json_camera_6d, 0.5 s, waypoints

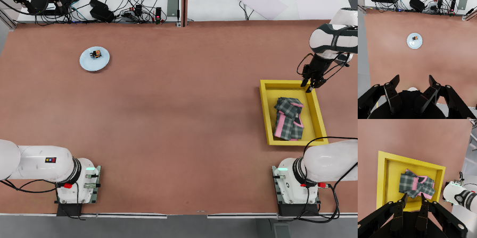R 625 -154 968, 1 68 73, 11 72 -68, 43. L -467 -382 704, -2 38 92, 100 -8 5, 89. Camera 1038, -1 -36 -93
{"right": {"position": [0.625, -0.154, 0.968], "rotation": [0.993, -0.091, 0.070, 0.115, 0.725, -0.679], "gripper": 0.043}, "left": {"position": [-0.467, -0.382, 0.704], "rotation": [-0.094, -0.920, 0.379, 0.995, -0.081, 0.050], "gripper": 0.089}}

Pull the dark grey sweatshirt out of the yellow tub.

{"right": {"position": [0.628, -0.126, 1.001], "rotation": [0.998, 0.060, -0.027, -0.061, 0.703, -0.709], "gripper": 0.043}, "left": {"position": [-0.467, -0.382, 0.704], "rotation": [-0.094, -0.920, 0.379, 0.995, -0.081, 0.050], "gripper": 0.089}}
